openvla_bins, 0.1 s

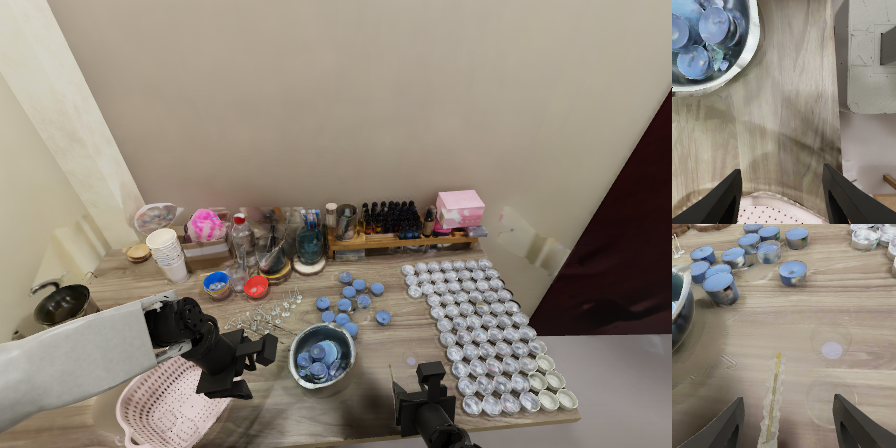R 149 332 683, -20 -18 96, 98 -3 20, 54. L -164 294 620, 37 71 60, 1 64 -77, 50. Base. Camera 748, -2 -76 -64

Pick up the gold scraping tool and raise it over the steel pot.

121 130 126 126 125 130 159 128 128 128 128 128 128 146 128 128 128
